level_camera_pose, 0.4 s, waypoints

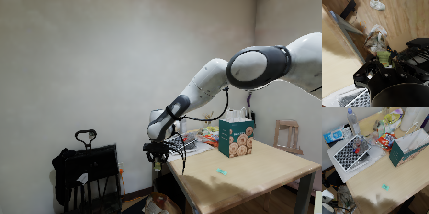R -38 454 616, -3 100 -1, -99 -3 14, 38. Camera 520, -1 15 99, 100 4 0
R491613404497600499401497514038

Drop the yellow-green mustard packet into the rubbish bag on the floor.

R490614405500600500401500513058
